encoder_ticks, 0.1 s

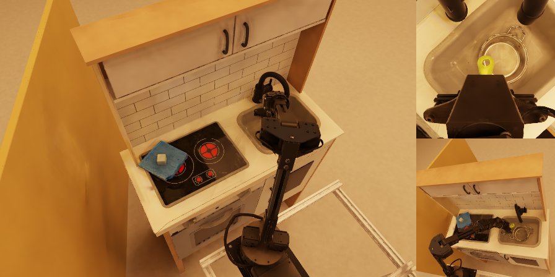R joints -37 20 14 -3 36 7, 304 -237 110, 21 -21 -95, -66 -75 2, 17. Camera -103 195 844, 49 -26 -83, -47 -88 0
1628,2281,2211,2008,2461,2124,17

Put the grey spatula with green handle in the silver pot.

1585,2296,2196,2035,2438,2088,4
